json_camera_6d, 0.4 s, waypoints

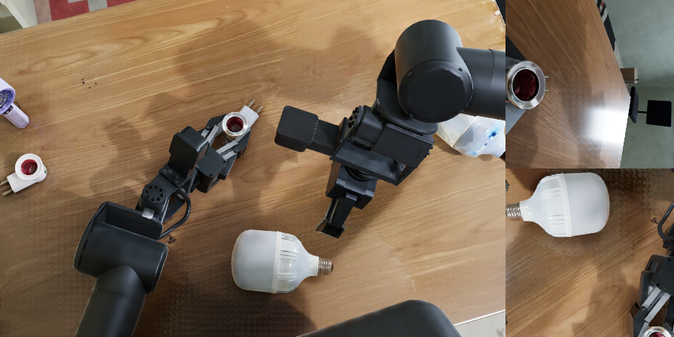R 113 50 941, -25 45 86, 27 -82 50, 106. L -31 -66 1071, 59 -60 54, 77 62 -15, 33. Camera 1044, 0 -24 -97
{"right": {"position": [0.113, 0.050, 0.941], "rotation": [-0.930, -0.356, -0.088, 0.267, -0.822, 0.504], "gripper": 0.106}, "left": {"position": [-0.031, -0.066, 1.071], "rotation": [0.240, -0.508, -0.827, 0.772, 0.616, -0.154], "gripper": 0.033}}

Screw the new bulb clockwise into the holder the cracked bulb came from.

{"right": {"position": [0.024, 0.114, 0.940], "rotation": [-0.994, -0.087, 0.059, 0.105, -0.844, 0.526], "gripper": 0.107}, "left": {"position": [-0.031, -0.066, 1.071], "rotation": [0.240, -0.508, -0.827, 0.773, 0.616, -0.154], "gripper": 0.000}}
